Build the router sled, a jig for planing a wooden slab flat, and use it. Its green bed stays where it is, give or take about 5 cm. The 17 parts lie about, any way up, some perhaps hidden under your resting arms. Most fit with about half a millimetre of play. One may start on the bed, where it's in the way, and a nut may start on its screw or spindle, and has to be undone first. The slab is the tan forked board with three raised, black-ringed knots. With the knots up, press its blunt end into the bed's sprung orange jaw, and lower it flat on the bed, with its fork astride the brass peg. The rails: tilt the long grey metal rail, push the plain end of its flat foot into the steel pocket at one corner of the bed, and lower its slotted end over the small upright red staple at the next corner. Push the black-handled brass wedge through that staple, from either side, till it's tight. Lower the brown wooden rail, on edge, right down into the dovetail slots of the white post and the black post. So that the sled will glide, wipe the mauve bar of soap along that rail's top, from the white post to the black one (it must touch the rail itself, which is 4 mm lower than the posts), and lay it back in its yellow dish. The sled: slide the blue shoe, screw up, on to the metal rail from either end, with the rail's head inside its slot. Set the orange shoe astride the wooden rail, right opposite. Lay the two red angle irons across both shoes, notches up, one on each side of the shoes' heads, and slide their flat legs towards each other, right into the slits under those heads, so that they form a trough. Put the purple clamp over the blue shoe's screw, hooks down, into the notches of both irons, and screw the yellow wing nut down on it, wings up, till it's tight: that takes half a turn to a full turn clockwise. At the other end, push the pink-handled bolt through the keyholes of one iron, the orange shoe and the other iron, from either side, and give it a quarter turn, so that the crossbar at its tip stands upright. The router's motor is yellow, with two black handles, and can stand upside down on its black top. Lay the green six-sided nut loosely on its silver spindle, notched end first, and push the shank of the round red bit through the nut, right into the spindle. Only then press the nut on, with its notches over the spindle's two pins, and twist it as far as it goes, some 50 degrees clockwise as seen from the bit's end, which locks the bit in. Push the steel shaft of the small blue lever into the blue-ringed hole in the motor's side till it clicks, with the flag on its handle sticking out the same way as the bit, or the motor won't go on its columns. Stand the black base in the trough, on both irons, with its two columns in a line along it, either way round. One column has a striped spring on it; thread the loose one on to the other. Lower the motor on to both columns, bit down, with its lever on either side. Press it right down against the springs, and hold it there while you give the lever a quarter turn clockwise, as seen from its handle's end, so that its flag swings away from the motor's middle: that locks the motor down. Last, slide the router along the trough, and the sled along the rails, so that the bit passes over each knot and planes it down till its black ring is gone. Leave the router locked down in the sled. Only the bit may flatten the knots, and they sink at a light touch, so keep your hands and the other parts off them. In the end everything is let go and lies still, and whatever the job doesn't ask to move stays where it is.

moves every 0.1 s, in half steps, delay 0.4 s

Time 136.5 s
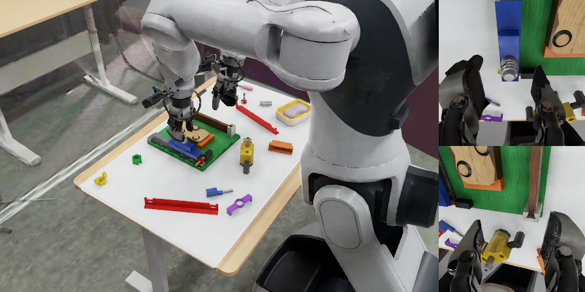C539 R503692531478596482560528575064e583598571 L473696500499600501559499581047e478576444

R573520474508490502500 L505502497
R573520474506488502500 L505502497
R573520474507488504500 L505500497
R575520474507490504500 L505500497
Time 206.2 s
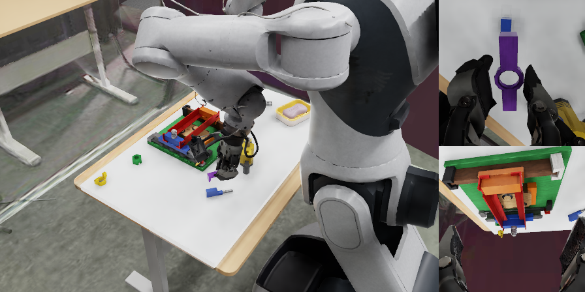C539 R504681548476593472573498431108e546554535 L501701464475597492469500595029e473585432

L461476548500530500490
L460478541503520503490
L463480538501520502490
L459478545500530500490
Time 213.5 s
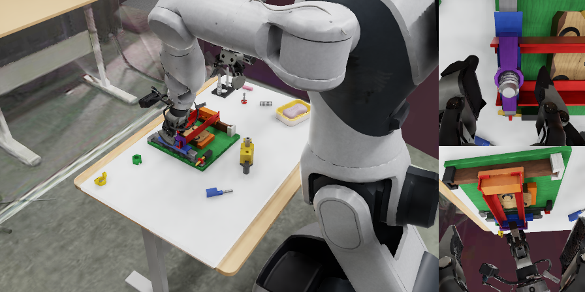C539 R504681548476593472573498431108e546554535 L464703506480597516560499580055e481577449

L513444491
L485426479503498503520
L459426468505498505520
L440460459504496507513
L436492460504498507500e473500452
L437510457504498507500e473516452
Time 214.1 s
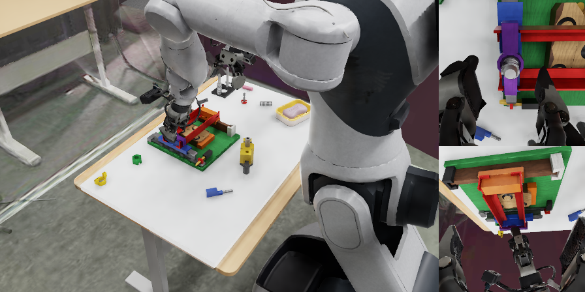C539 R504681548476593472573498431108e546554535 L465696504479596516560499580058e480572447

L466508472
L465512476503496503500
L452518471503498505500
L437526455502496507500
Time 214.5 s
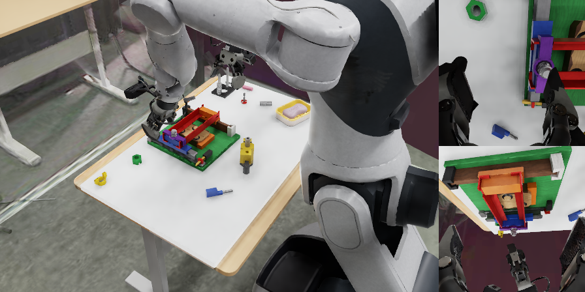C539 R504681548476593472573498431108e546554535 L453690497474595519559500581074e475566438

L460518471
L460518471501496504500
L450520468505498505500
L437524455504496507500e485532461
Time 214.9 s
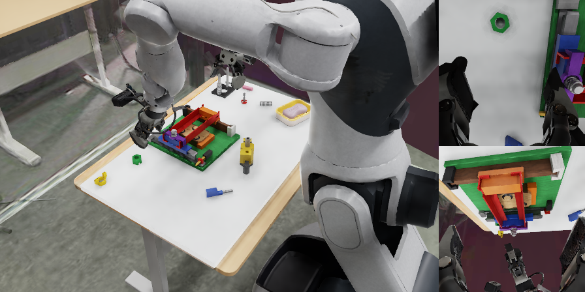C539 R504681548476593472573498431108e546554535 L445693492471593522558499582074e473568433

L461516469501496504500e489524470
L463516474503496503500
L453520473505498505500
L441524458502496507500
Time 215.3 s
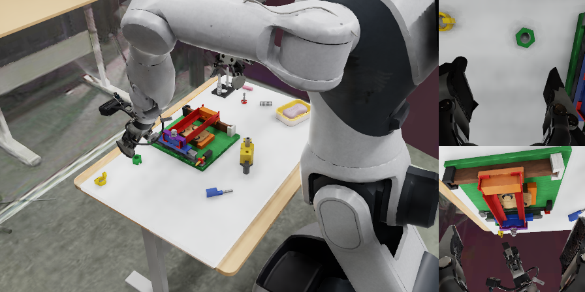C539 R504681548476593472573498431108e546554535 L435696486467591524557499582074e471572430

L461518469
L467514475501496502500
L468512479503498503500
L469512477501498504500
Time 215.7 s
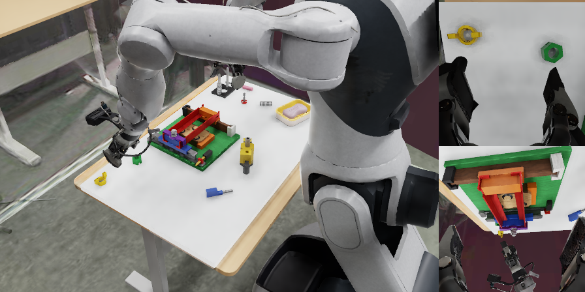C539 R504681548476593472573498431108e546554535 L426700480463590525556499583074e470576425

L474510481
L481508487501498502500e498518485
L485508488e498516483
L488508491
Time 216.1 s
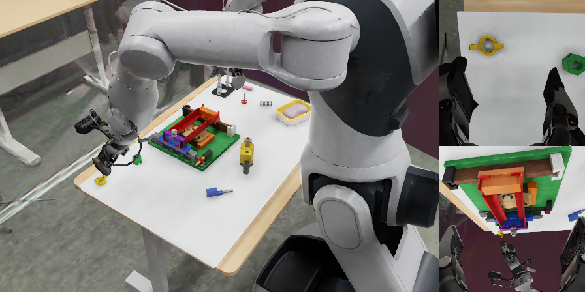C539 R504681548476593472573498431108e546554535 L419703475461588526554499584074e469580423

L489504493
L487504493501498502500
L488504491
L491504494
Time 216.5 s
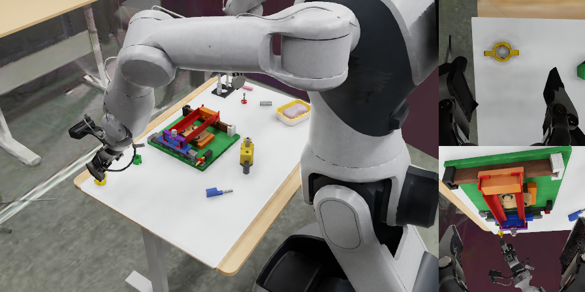C539 R504681548476593472573498431108e546554535 L416704473459588526554500584074e469583421

L495502497
hold
hold
hold
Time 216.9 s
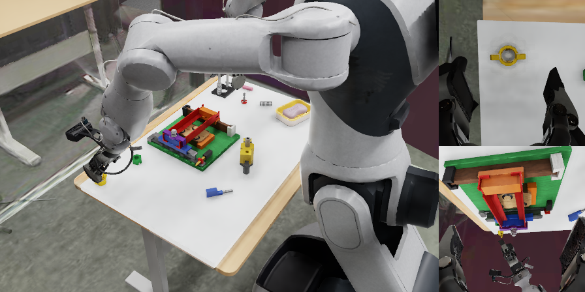C539 R504681548476593472573498431108e546554535 L413705471458587527553500585074e469584420

hold
L499516502
L499532504
L501528502
L499522502500498500500
L495520505
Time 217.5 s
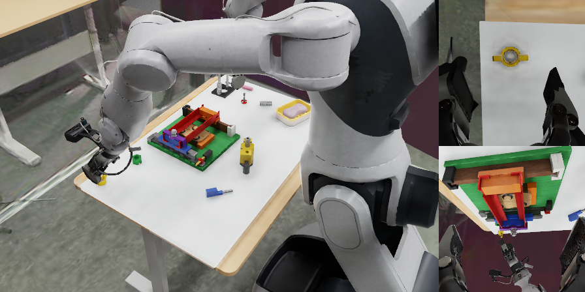C539 R504681548476593472573498431108e546554535 L413706471458587526553500585074e470585421

L498518506
L497514505
L495512505
L495512505
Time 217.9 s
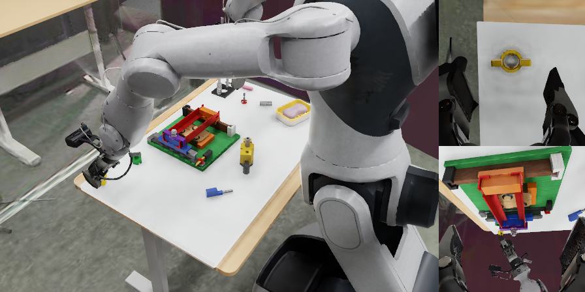C539 R504681548476593472573498431108e546554535 L412711471458587526553500585074e471590422

L497512505
L495512505
L495514505
L497508503
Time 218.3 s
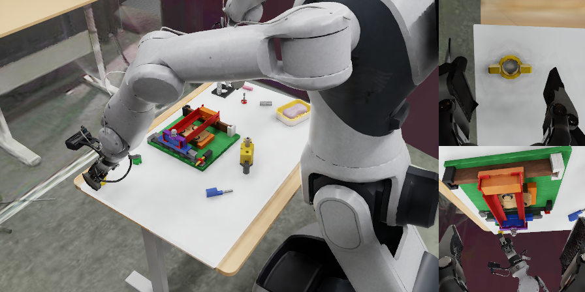C539 R504681548476593472573498431108e546554535 L411714472458587526553500585074e472594424

L501504502501498498460
L501500502502498499460
L501500502502500501460
L500500500500500500460
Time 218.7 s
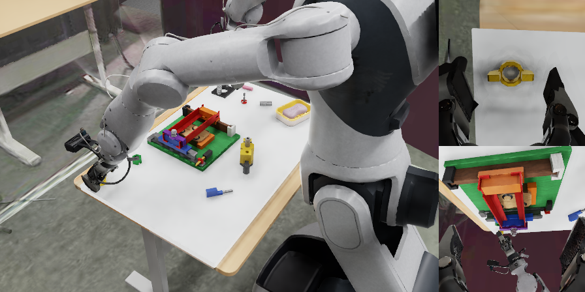C539 R504681548476593472573498431108e546554535 L410716473458587526553500585074e474597425

L500500500500500500460
L500500500500500500460
hold
hold
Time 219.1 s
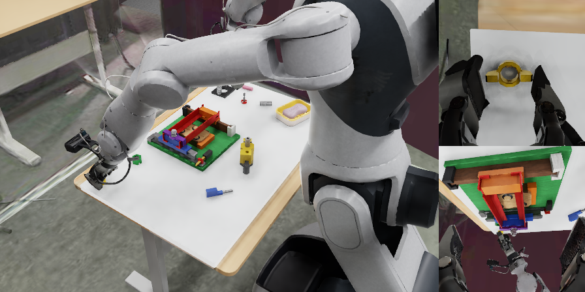C539 R504681548476593472573498431108e546554535 L410716473458587527552499585047e474598425

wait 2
L506470502
L512442501
L531450506
L556480508502504501490
L579504506501506498490
L547502502e494494482
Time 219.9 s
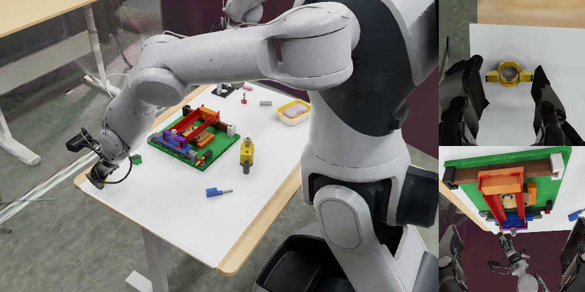C539 R504681548476593472573498431108e546554535 L412714473458587526552499585047e473595424

L547500504e497498481
L561502506500502500490
L577506508501506498490
L548500506
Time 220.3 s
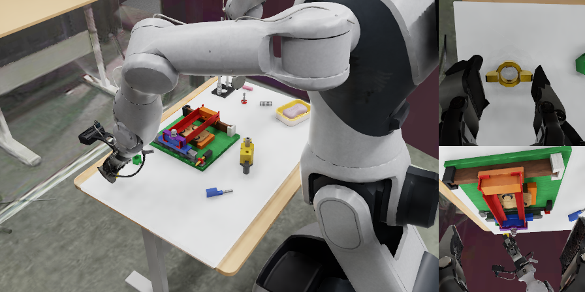C539 R504681548476593472573498431108e546554535 L422710474458587527554499584047e470587421

L536498505
L534498505
L538500506501502498490
L528500503
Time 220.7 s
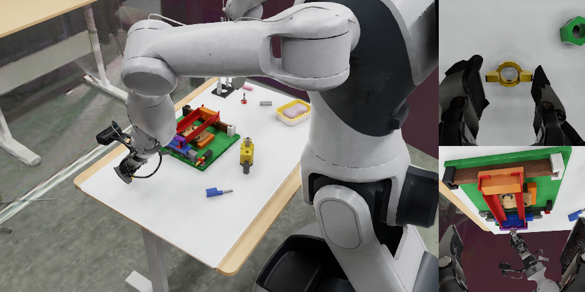C539 R504681548476593472573498431108e546554535 L434711474459587528556500583047e469586419

L522500504
L518498503e499506489
L516500502e499506489
L516502500501502498490
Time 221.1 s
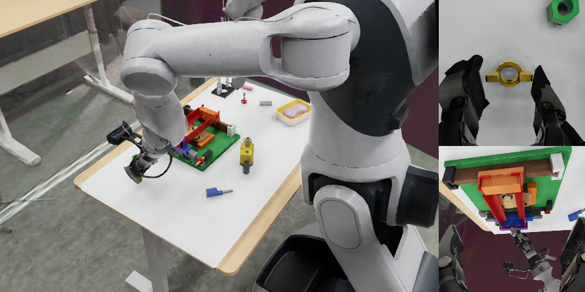C539 R504681548476593472573498431108e546554535 L440711475460587528557500582047e469586418

L516500502
L514500502
L508500500
L504500501
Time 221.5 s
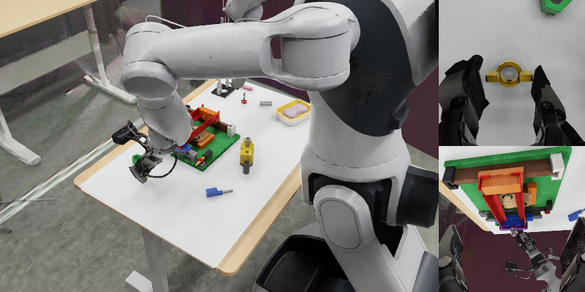C539 R504681548476593472573498431108e546554535 L444711475460587529557499582047e469587417

hold
hold
hold
L502506501
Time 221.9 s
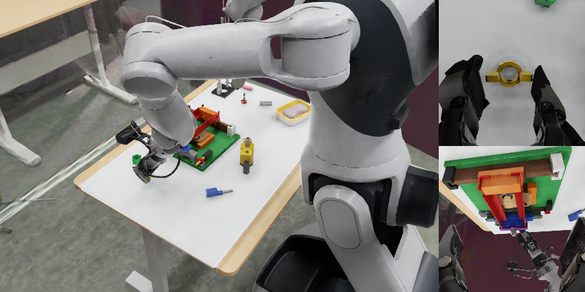C539 R504681548476593472573498431108e546554535 L446711475460587529558499582047e469587417

L502510501
L500510500
L498510501
L499512502
L500508500
L500508500
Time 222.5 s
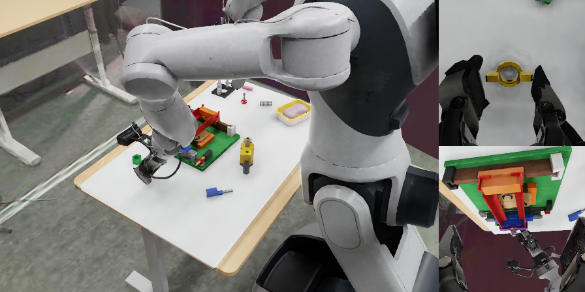C539 R504681548476593472573498431108e546554535 L446712475460587529558499582047e469588418

L498510501
L499512502
L499510502
L499504502
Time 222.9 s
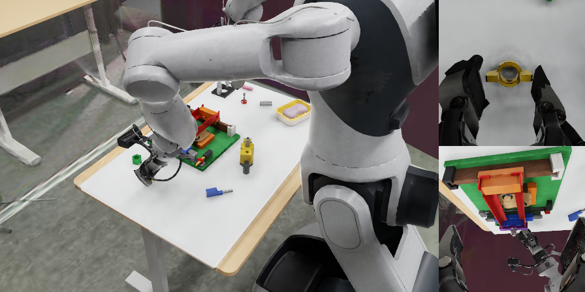C539 R504681548476593472573498431108e546554535 L447714475460587529558499582047e470590418

hold
L500500500
hold
hold
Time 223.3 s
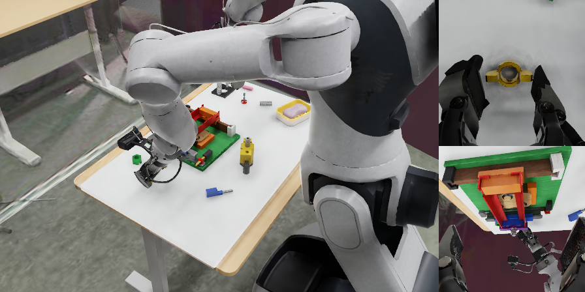C539 R504681548476593472573498431108e546554535 L446716475460587529558499582047e470591419

hold
L500500500500500500528
L500500500500500500528
L500500500500500500525
L500500500500500500507
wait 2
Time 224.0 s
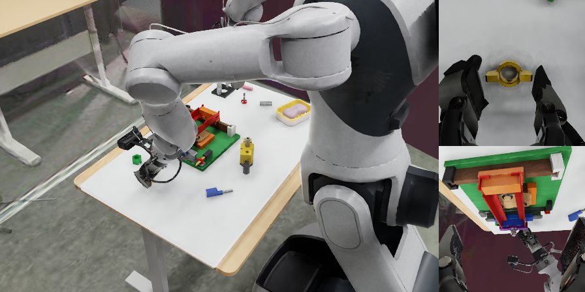C539 R504681548476593472573498431108e546554535 L446716475460587529557499582058e470591419

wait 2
L508482494
L516466488
L518454488
L518454488
L510472492
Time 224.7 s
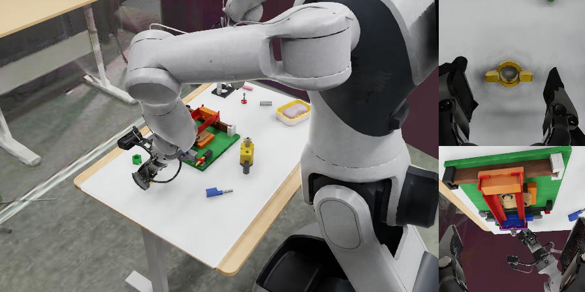C539 R504681548476593472573498431108e546554535 L447716475460587529558499582074e470590418

L501488496
L497498497
L496498499
L496498499
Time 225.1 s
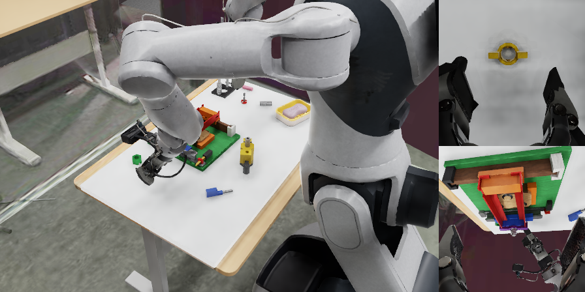C539 R504681548476593472573498431108e546554535 L451708473460587529558499582074e469585415

L496498499
L496498499
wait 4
L496500499494486492481
L492498500485474486481
L486492513486472482488
L486492513487472478500
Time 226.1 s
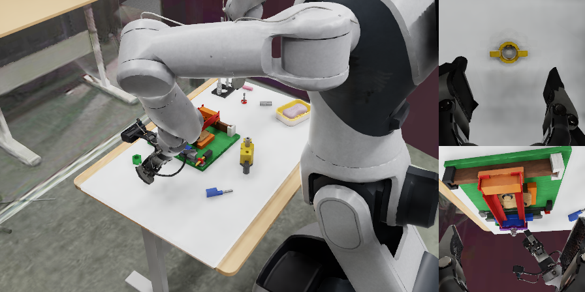C539 R504681548476593472573498431108e546554535 L451707473460587529558499582074e468584414

L485494509490472477500
L485492510492474477500
L485494509493474473500
L483496510495474472500
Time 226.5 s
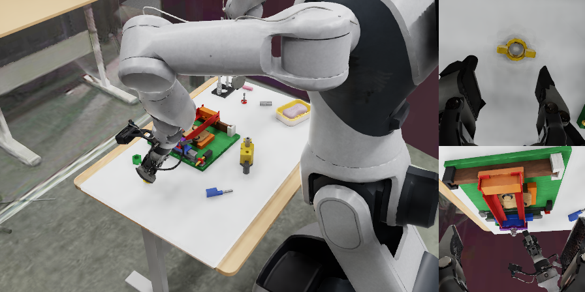C539 R504681548476593472573498431108e546554535 L450708471467594513542502591056e469583417

L483500508499474471500
L488508505501474471500
L491508502502444484500
L495504503503414497500
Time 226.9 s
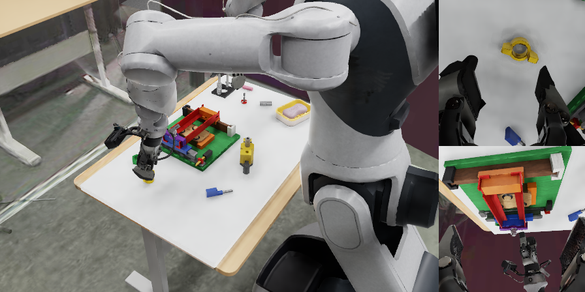C539 R504681548476593472573498431108e546554535 L448707472485599501525502597056e469583421

L507504504502404499500
L511504505503404497500
L513504507503402497500
L508502502503402497500
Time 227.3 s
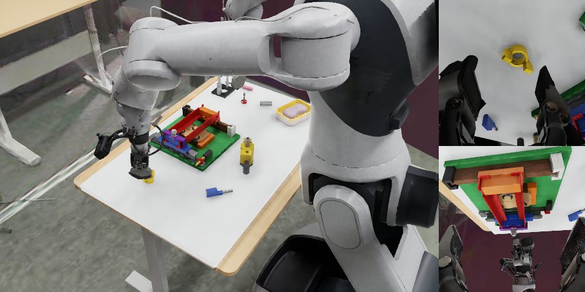C539 R504681548476593472573498431108e546554535 L444707472499600500490500600056e470588422

L508502502501444498500
L506502500501486498500
L505502503
L504502501
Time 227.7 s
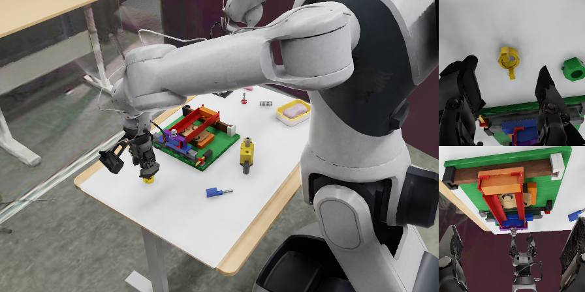C539 R504681548476593472573498431108e546554535 L444707473498600501427498568056e471595415

L504502501
L504502501
L504502501
hold
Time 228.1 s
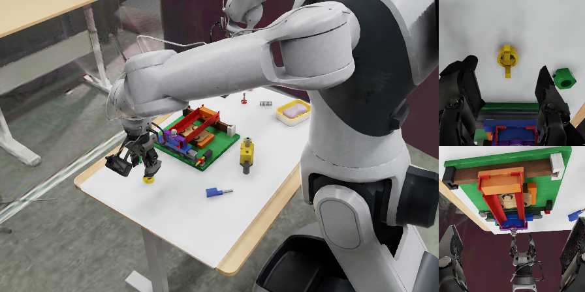C539 R504681548476593472573498431108e546554535 L445707473499600501418499557056e471597414

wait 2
L506518508
L509530513
L510524509
L505522503
L501524502
L504520501
L501516498
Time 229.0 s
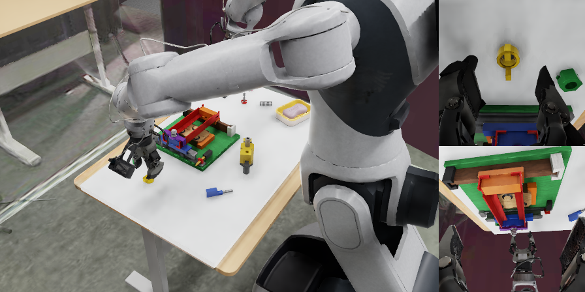C539 R504681548476593472573498431108e546554535 L447711475499600502418499557056e472599416

L499516498
L501516498
L501516498
L501516498e504502518
